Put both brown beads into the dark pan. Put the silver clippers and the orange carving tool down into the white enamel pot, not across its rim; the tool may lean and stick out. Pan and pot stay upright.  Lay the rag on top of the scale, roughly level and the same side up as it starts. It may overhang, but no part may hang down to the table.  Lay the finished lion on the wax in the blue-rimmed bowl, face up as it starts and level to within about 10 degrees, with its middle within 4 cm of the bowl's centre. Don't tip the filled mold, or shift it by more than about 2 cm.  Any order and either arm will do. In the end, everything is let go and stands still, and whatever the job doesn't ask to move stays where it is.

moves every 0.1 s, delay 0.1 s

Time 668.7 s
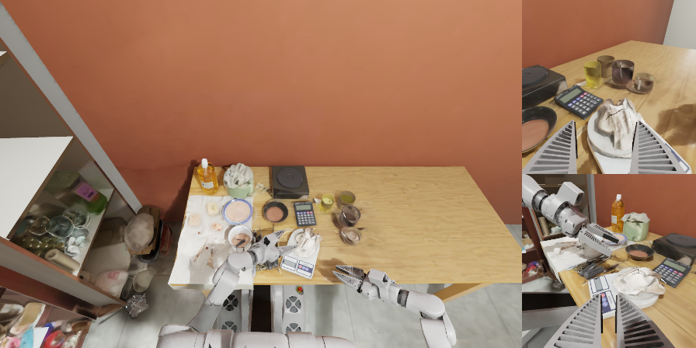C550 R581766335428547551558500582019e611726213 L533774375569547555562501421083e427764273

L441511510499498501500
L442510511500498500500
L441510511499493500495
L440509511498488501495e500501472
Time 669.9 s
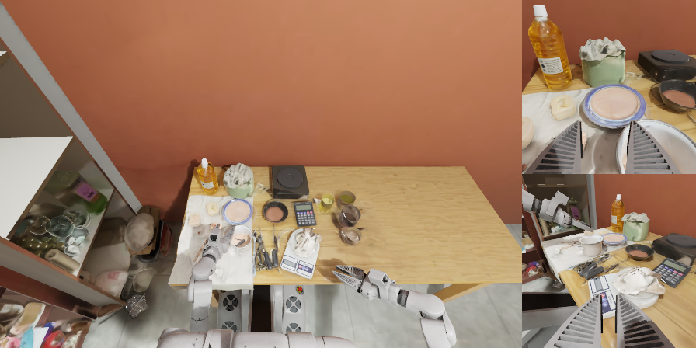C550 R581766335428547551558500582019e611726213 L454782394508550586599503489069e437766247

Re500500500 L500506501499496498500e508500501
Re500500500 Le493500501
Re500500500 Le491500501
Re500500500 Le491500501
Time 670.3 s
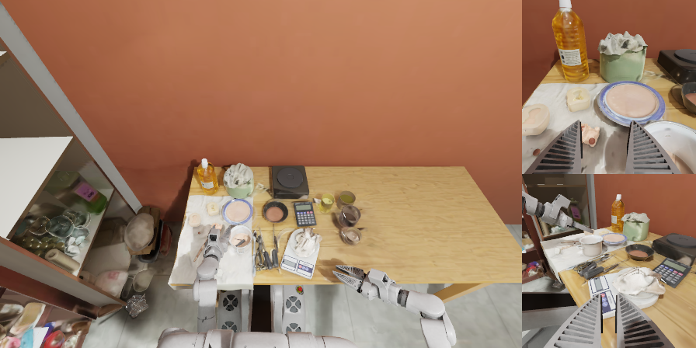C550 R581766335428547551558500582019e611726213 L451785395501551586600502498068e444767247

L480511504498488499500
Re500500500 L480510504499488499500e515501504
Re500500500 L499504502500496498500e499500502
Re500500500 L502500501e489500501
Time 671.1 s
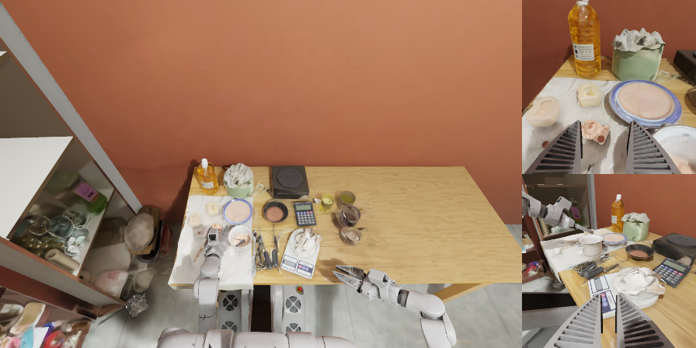C550 R581766335428547551558500582019e611726213 L445789396490553585599501511068e444767248

Re500500500 L501504501e495500501
Re500500500 Le488500499
L490511502499492500500
Re500500500 L490510502499492500500e505500503
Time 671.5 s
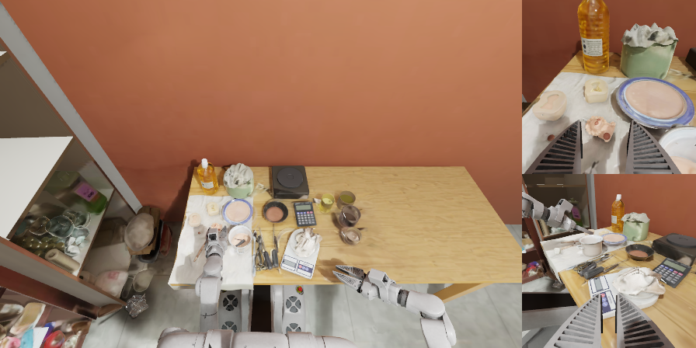C550 R581766335428547551558500582019e611726213 L442791397485554583598501518068e445767249

L499508502499495499500
Re500500500 L499503502e495500502
L499505502500497499500
L498504501
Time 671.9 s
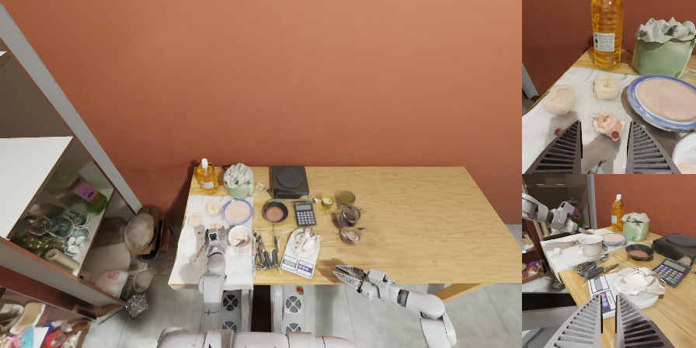C550 R581766335428547551558500582019e611726213 L440794397478555581597501525068e447767250

L501503500
hold
L501502499
hold
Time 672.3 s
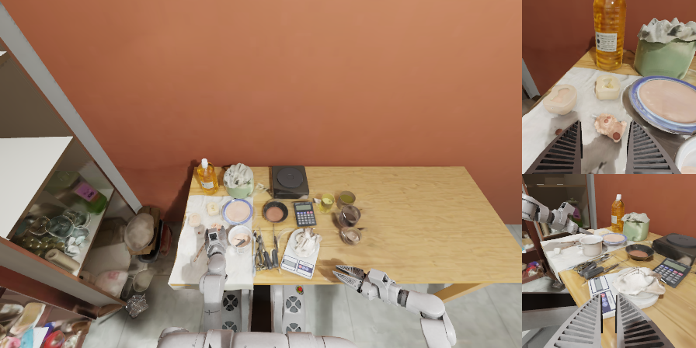C550 R581766335428547551558500582019e611726213 L440795398478554581597501526068e447767250

hold
hold
hold
hold
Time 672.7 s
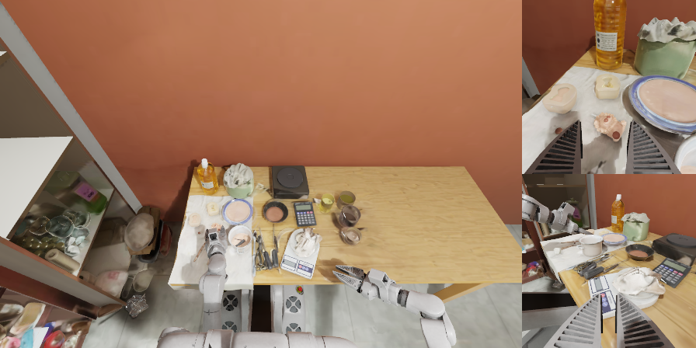C550 R581766335428547551558500582019e611726213 L440795398478555581597501526068e447767251

L498507510
L495513520
L493515526
L494516527
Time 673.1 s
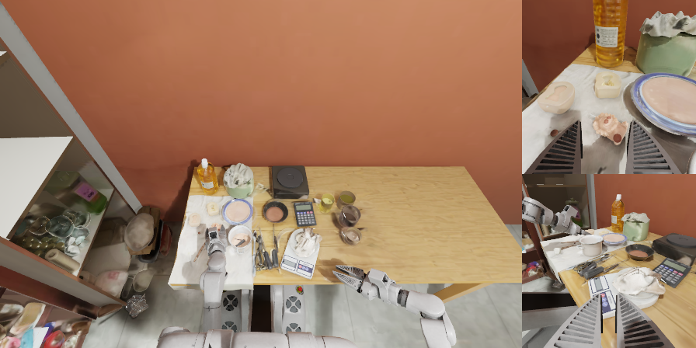C550 R581766335428547551558500582019e611726213 L439799402478555580597501526068e446767253

L496514519e488500513
L498511511e488500506
L496504505500501501495
L499500502500501501495
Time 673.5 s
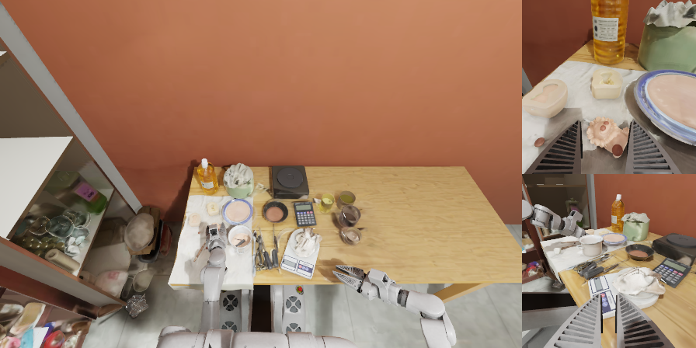C550 R581766335428547551558500582019e611726213 L437805408478555581597501526067e442768258

L499498501500500500492
L500498501501500500492
L500498501501500500492
L500499501500500500492
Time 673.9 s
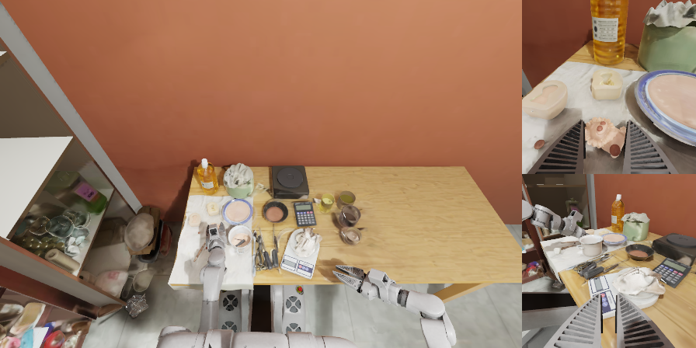C550 R581766335428547551558500582019e611726213 L437805408478555581597501525059e442768258

L500500500500500500495
L500499500500500500506
hold
hold
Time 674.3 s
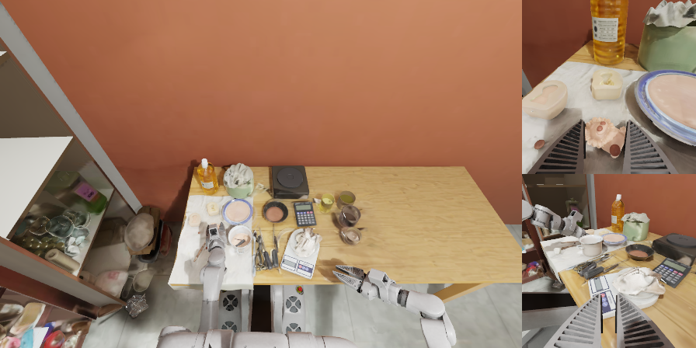C550 R581766335428547551558500582019e611726213 L437805408478555581597501525059e441768258

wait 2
L500489500500505500500
L499479499500509500500
L503463503500516501500
L511452508500522501500
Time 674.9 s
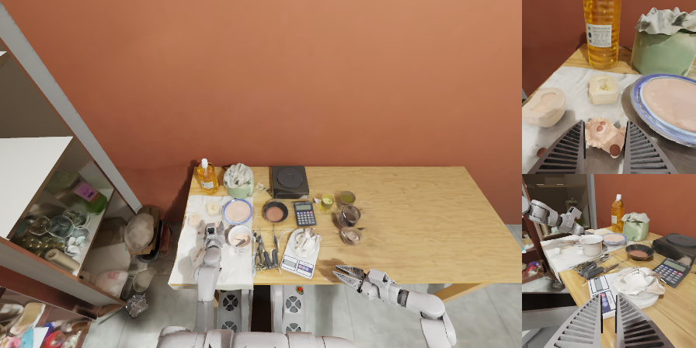C550 R581766335428547551558500582019e611726213 L438800408487555582599500515059e436767260

L524463521501524502500
L538481532501525502500
L544495535501525501500
L541496537501524501500
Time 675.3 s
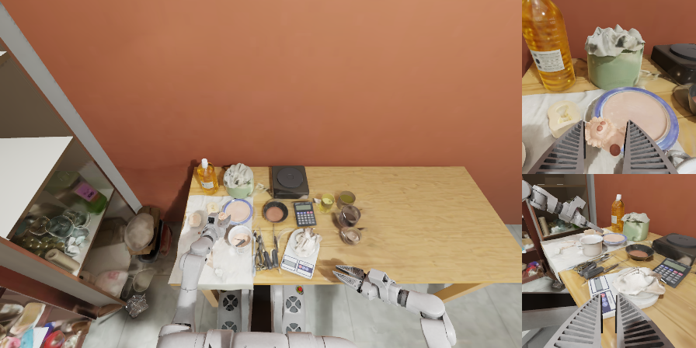C550 R581766335428547551558500582019e611726213 L453789416518555582598500479059e418761271

L533501532501519502500
L523503529502513502500
L512510517501506500500
L500513508
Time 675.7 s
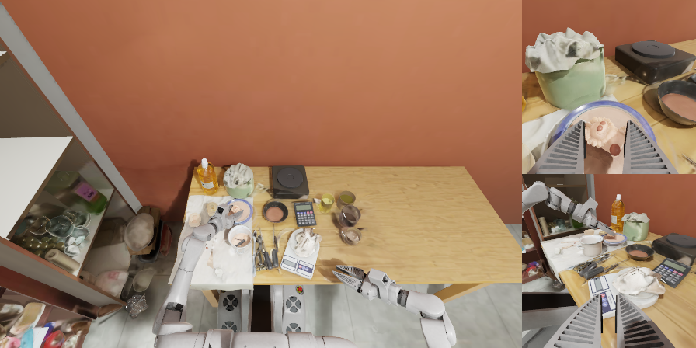C550 R581766335428547551558500582019e611726213 L468791427537555575590501456059e409753285

L498512502
L499510500
L500506499
L500504499
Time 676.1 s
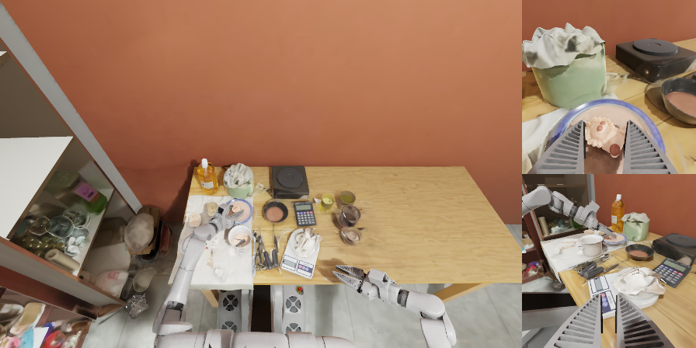C550 R581766335428547551558500582019e611726213 L468794428537554575589501455059e409753286

L500502500
hold
L499502500
L499502500
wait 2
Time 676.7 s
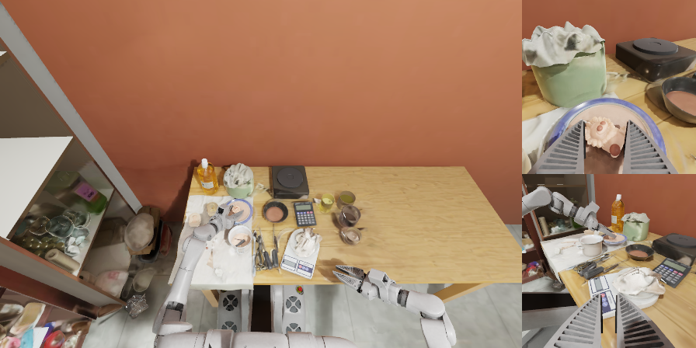C550 R581766335428547551558500582019e611726213 L468795428537554575589501455059e409753286

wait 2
L500500500500500501520
L500500500500500501520
L499499500500500500512
hold
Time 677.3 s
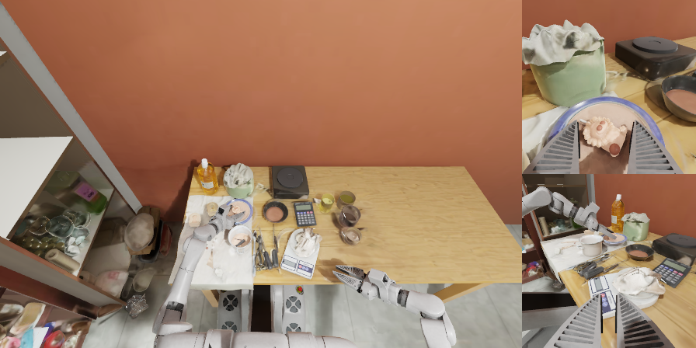C550 R581766335428547551558500582019e611726213 L468796428537555575589501455076e409753285

hold
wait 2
L497489495501498499500
L495478490502496499500
L488472472504495498487
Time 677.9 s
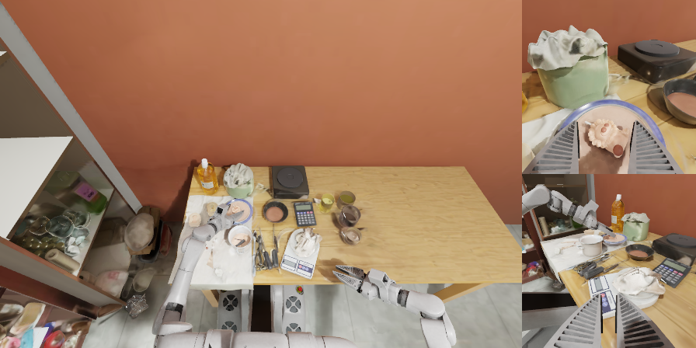C550 R581766335428547551558500582019e611726213 L466792427535553577590502457077e409753282

L478469458505494497487
L471488446505497497485
L467505442504500498492
L464515439504501498487
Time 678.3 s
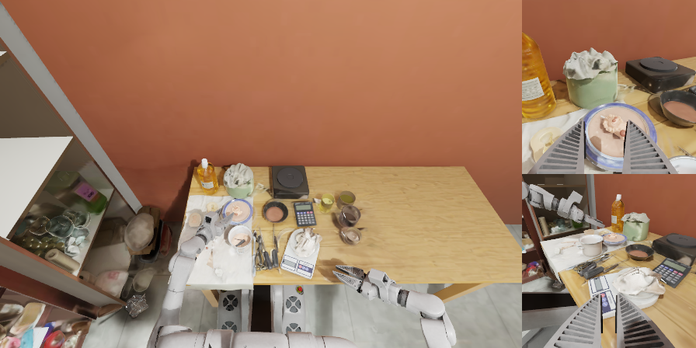C550 R581766335428547551558500582019e611726213 L454780412532545584593502464056e406756262

L464515439504501498491e500487417
L464517439504501498486e507483422
L463516440504500497490
L462524442503500497489
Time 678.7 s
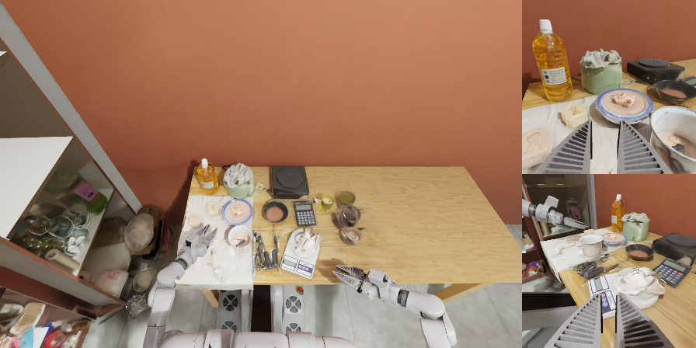C550 R581766335428547551558500582019e611726213 L437782390534537587593502463036e405750231

L464531444503500497493
L469535454
L474536463
L482527476
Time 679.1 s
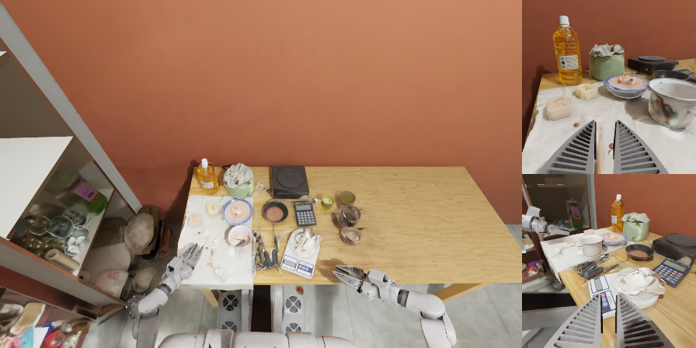C550 R581766335428547551558500582019e611726213 L424793371535532588593501462026e409743214

L489520484
L495511492
L497505497
L499502499
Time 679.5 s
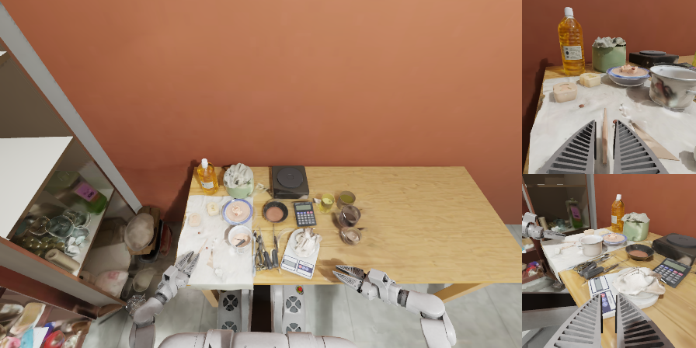C550 R581766335428547551558500582019e611726213 L420799366535532588593501463026e410742212

L499502499
L499502499
L499501499
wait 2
L502507506
L504513513
L506513517500499500500
L505510517
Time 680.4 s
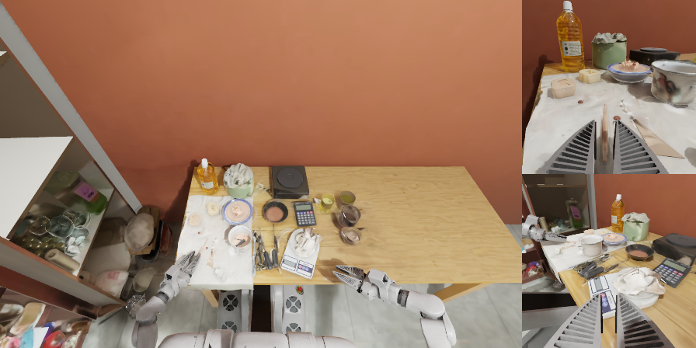C550 R581766335428547551558500582019e611726213 L421803368535533588593501463026e410744214

L503507511
L501504507
L501502504
L501501502
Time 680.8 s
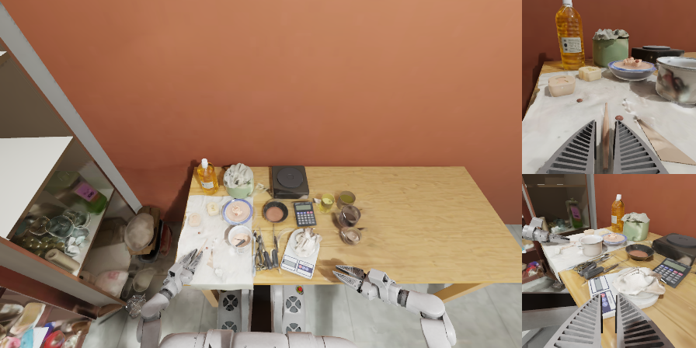C550 R581766335428547551558500582019e611726213 L422806371534533588593501464026e410747218

L501502502
L501502502
L501502501500500500495
L501502501500500500495
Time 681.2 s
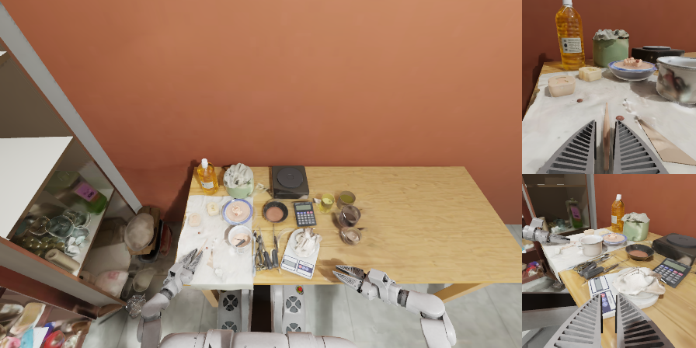C550 R581766335428547551558500582019e611726213 L422806372534532588593501463025e410747218

L501502501500499500490
L500502500500499500490
L500502500499500500492
L500502500499500500494
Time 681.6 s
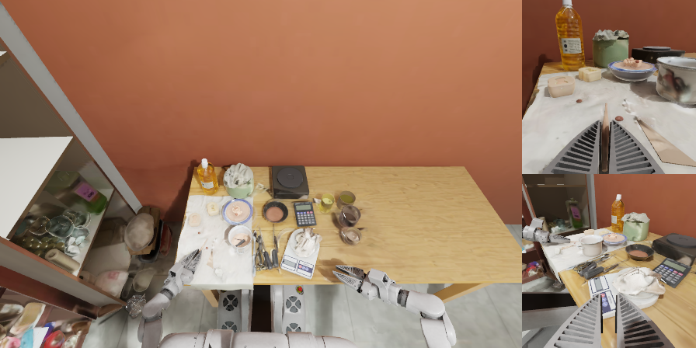C550 R581766335428547551558500582019e611726213 L422806372534532588593501464011e411747218

L499502500499500500495
L499501500500499500495
hold
hold
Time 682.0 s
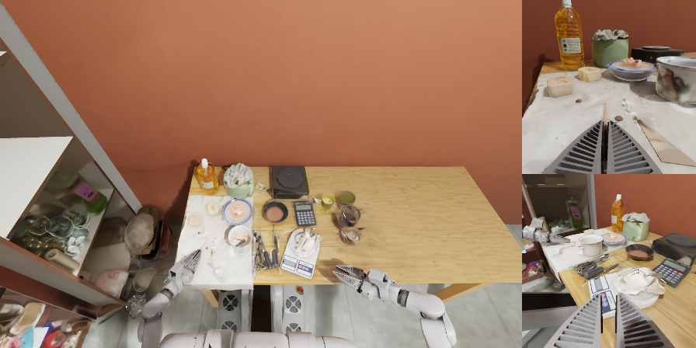C550 R581766335428547551558500582019e611726213 L422806372534532588593501464005e410747218

L500501500499500500505
hold
hold
hold
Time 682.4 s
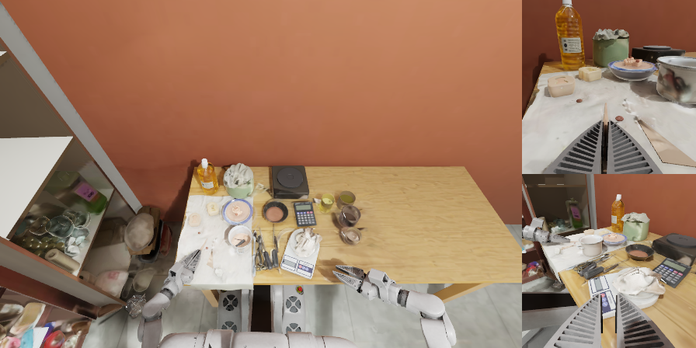C550 R581766335428547551558500582019e611726213 L422806372534533588593501464005e410747218

hold
L501489500498504501500
L503476499497507503500
L506453500496512505500
L510439499494517507500
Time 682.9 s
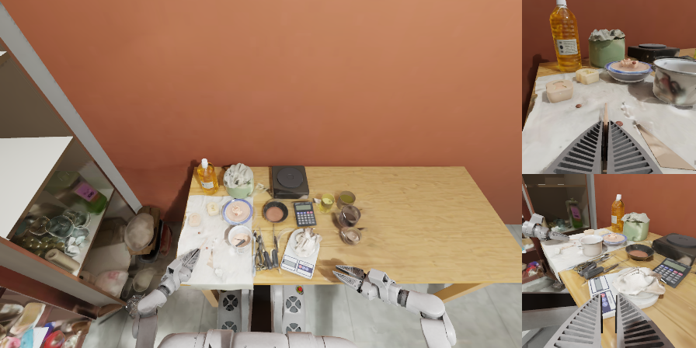C550 R581766335428547551558500582019e611726213 L422800372538537585591503458005e405743219

L523437502493519509500
L534442505492519509500
L549458510491518512500
L559474514491517516500e464478569
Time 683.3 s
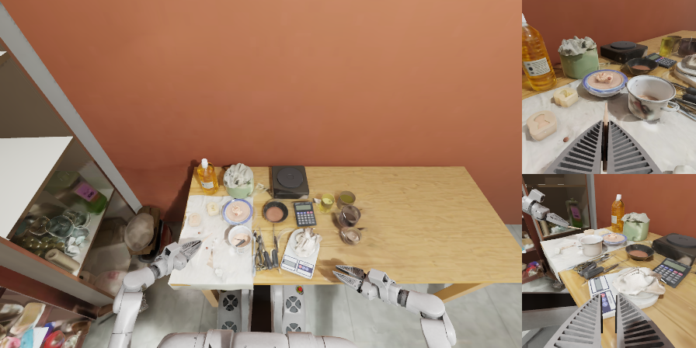C550 R581766335428547551558500582019e611726213 L431778372552552568577506437005e388732230

L558486514492515516500e472478576
L549489516494513515500
L537491514496510512500
L525487515498507509500
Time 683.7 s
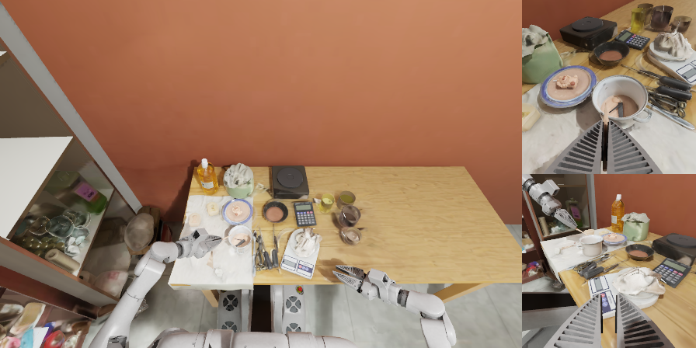C550 R581766335428547551558500582019e611726213 L454777375552570549561510421005e378723258

L524490513498507508500
L523491514498506508500
L518493515499505506500
L515494515500505505500e504483535
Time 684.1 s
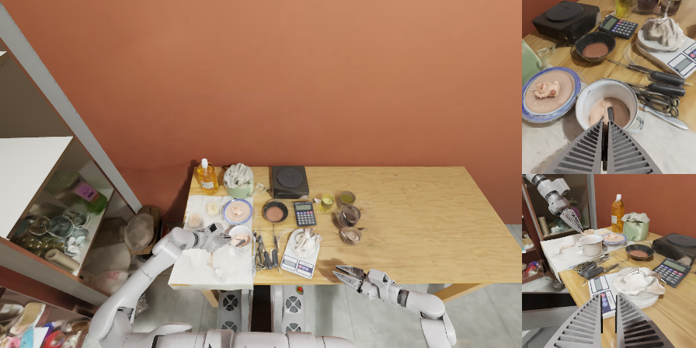C550 R581766335428547551558500582019e611726213 L465779377547579539552510415005e378716278

L511500511500502503500e503489524
L508500511501500502500
L509515506500500502500
L508524506499500502500
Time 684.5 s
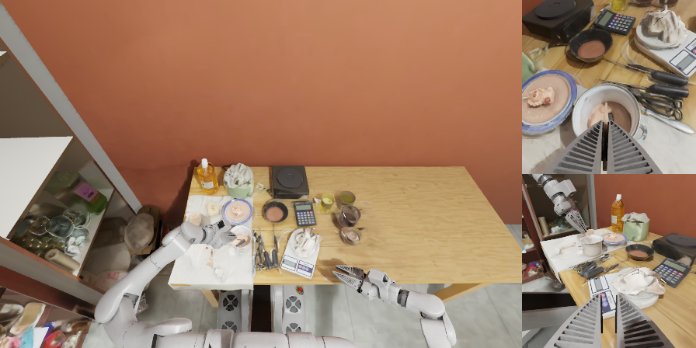C550 R581766335428547551558500582019e611726213 L469782380544582536549512414005e380714288

L507522504
L505514505500501501500
L504507502e501496505
L503499503e499495502
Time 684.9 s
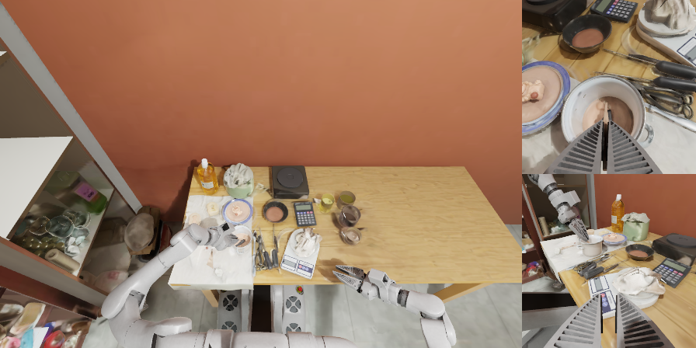C550 R581766335428547551558500582019e611726213 L471791381542584535548512413005e382716291

L501496502
L502498501
L502498500
L502498500
L502499499
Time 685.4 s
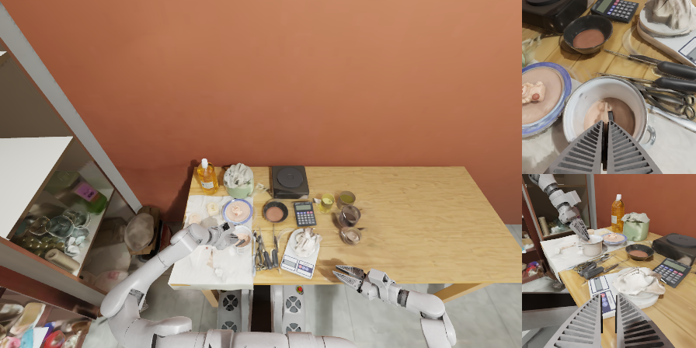C550 R581766335428547551558500582019e611726213 L471791382542584535548512413005e382715292

L502499500
hold
hold
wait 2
L500500499500500500516
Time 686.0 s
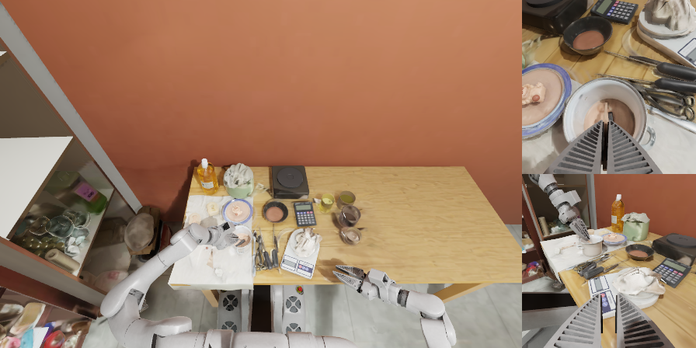C550 R581766335428547551558500582019e611726213 L471790382542584535548512413005e382715292

L500500500500500500516
L500500500500500500510
hold
hold
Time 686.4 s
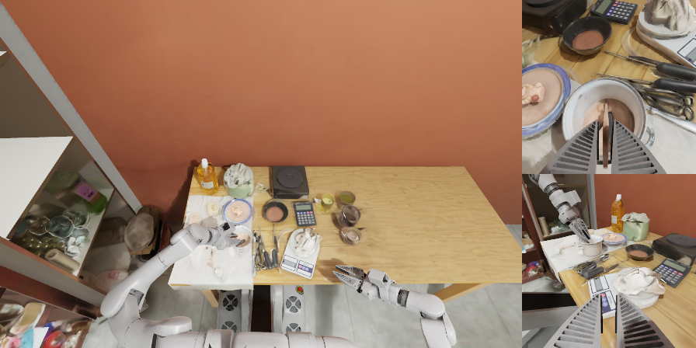C550 R581766335428547551558500582019e611726213 L472790382542584535548512413019e382715292

hold
hold
L499493499501500498500
L497485498503500496500
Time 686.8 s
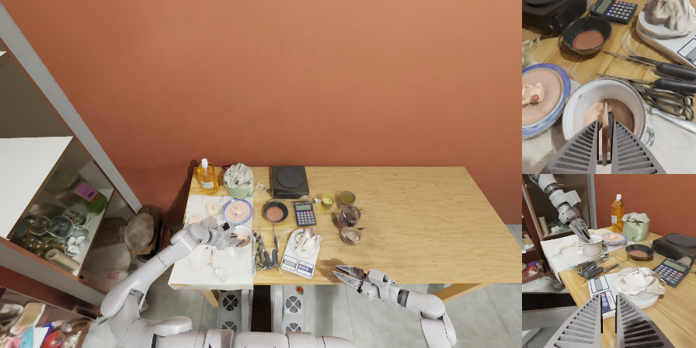C550 R581766335428547551558500582019e611726213 L472789382543583535548512413019e382715291

L496481494503500495500
L495481491503500494500
L490485490504498494505
L486492487504496495505e490493460
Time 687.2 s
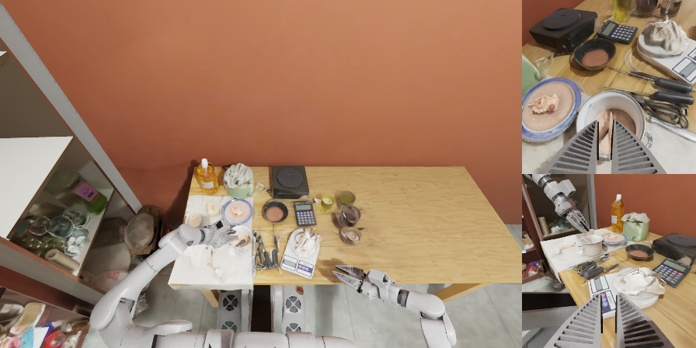C550 R581766335428547551558500582019e611726213 L469778382549576542550514415020e378713281

L485505484504491494500e494508452
L484513484505486493500
L488522479503484492500
L487521482504483492500
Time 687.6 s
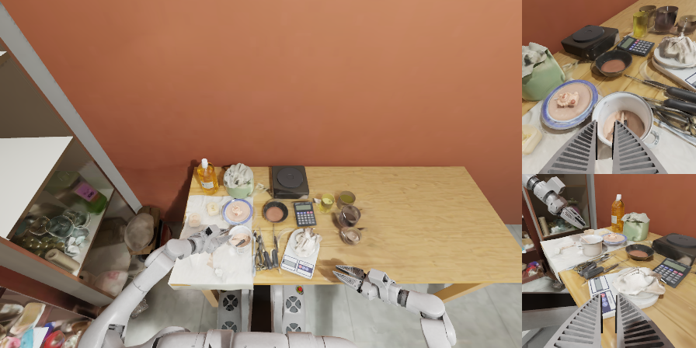C550 R581766335428547551558500582019e611726213 L462775380548566557565518426023e377718261

L483517485507480490500
L479517486509477488500
L478519485509475488506
L478519485509475488506
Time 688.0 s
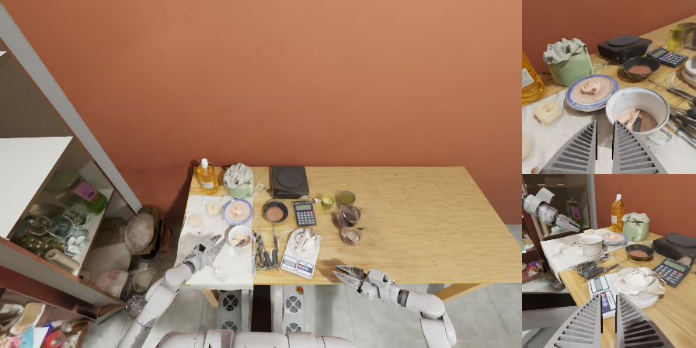C550 R581766335428547551558500582019e611726213 L453780377535552578586516451024e387732235

L477517486510475487505
L474518488511474488500
L469525487508480491500
L465530487505486493500e532506477
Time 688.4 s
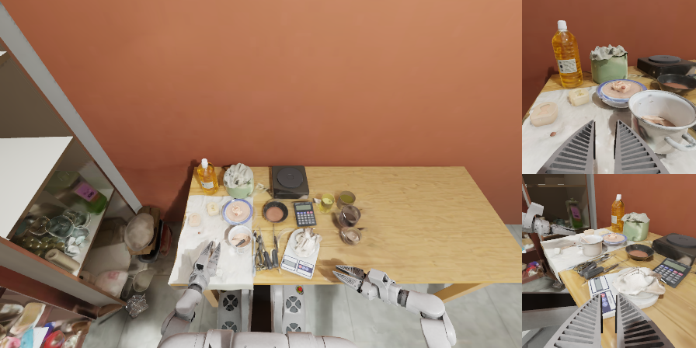C550 R581766335428547551558500582019e611726213 L444787373513534593599505484029e403739215

L467534487502493497500e519503486
L472534488
L479526492
L487518495
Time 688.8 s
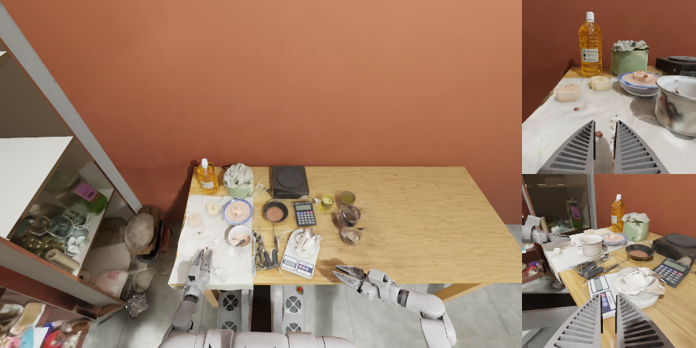C550 R581766335428547551558500582019e611726213 L432799369506531595600501493029e410740209

L493508498
L497502500
hold
hold
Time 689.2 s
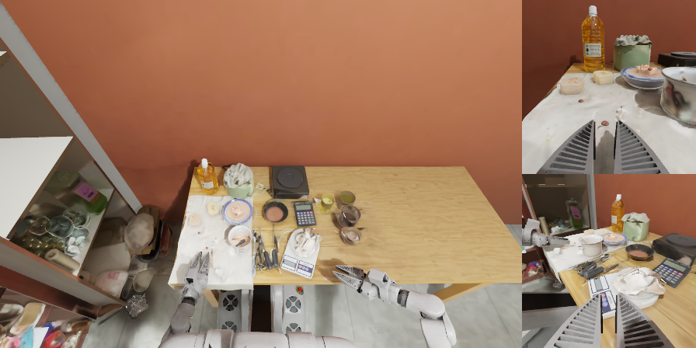C550 R581766335428547551558500582019e611726213 L430802368506531595600501493029e410741210

L499503510
L500506520
L502508523
L501507521
L500505513
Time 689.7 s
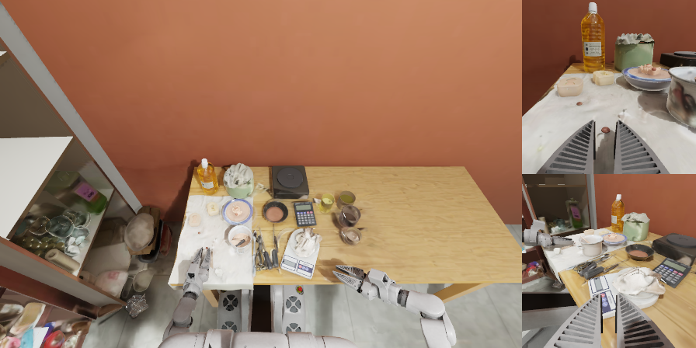C550 R581766335428547551558500582019e611726213 L430804375506531595600501494029e410744215

L500504506
L501505502
L502504500
L501503500
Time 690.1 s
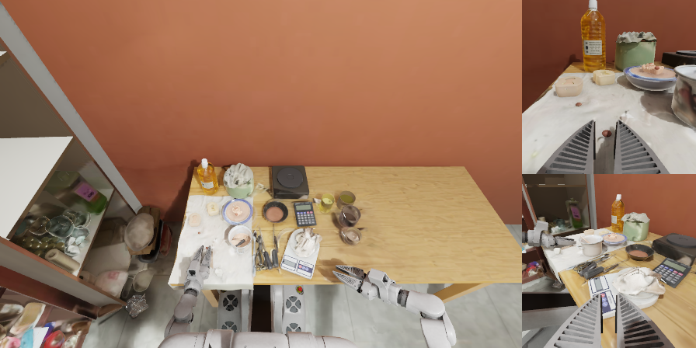C550 R581766335428547551558500582019e611726213 L430806377506531595600501494029e410746217

L501503500
L501502500
L502502500
L502502499
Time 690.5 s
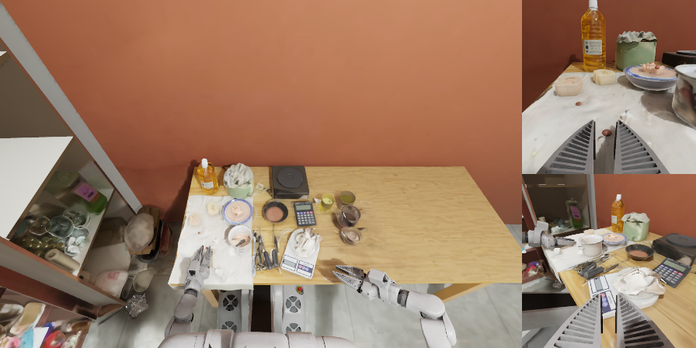C550 R581766335428547551558500582019e611726213 L430806377506530595600501494029e410747218

L501502499
L501502499
L501502499
L501502499
L501502499
L501502499
L501502500
L501502500
L501502499
L500502499
L500502499
L501503499
L501503499
L500503499
L500503499
L501503499
L501503499
L500503499
L500503499
L501503499
L501503499499500500495
L500503499499500500495
L500503499499500500495
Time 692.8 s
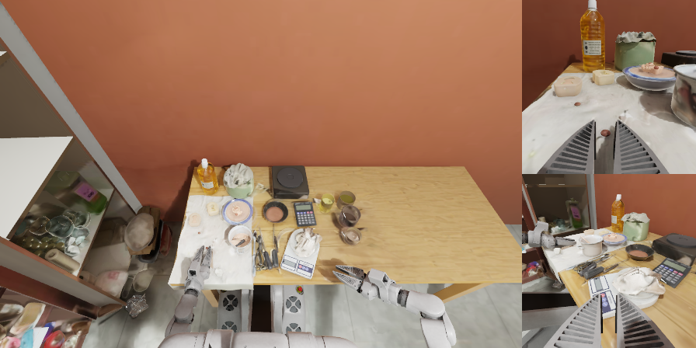C550 R581766335428547551558500582019e611726213 L430806377506530595600501494026e410747218

L499503499499500500495
L499503499499500500495
L499502499499500500495
L499502499499500500495
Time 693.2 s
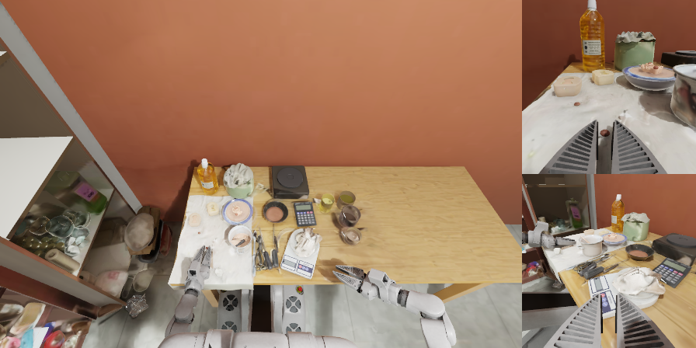C550 R581766335428547551558500582019e611726213 L430806377506530595600501493019e410747218

L499503499499499500495
L498502499500499500495
L498502499500500500495
L499502499499500500495
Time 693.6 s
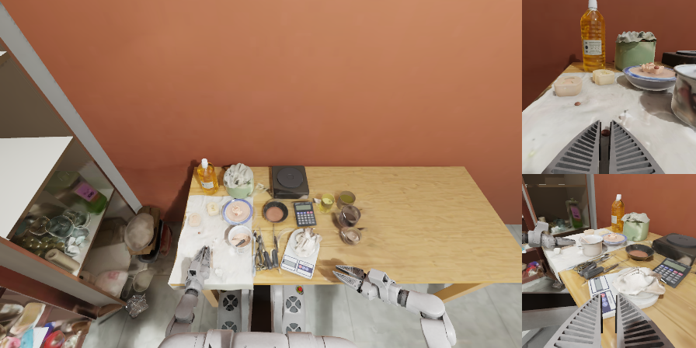C550 R581766335428547551558500582019e611726213 L430806377505530595600501494012e410747218

L500502500499500500495
L500502500499500500495
L499502499499500500495
L499502499500500500495
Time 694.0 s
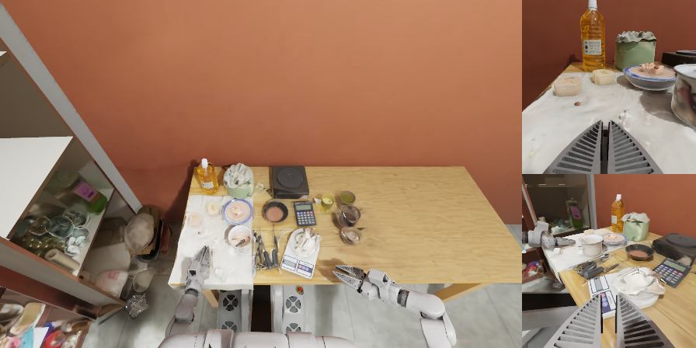C550 R581766335428547551558500582019e611726213 L430806377506530595600501494007e410747218

L499502499500500500509
L499502499
L499502500
L499502500
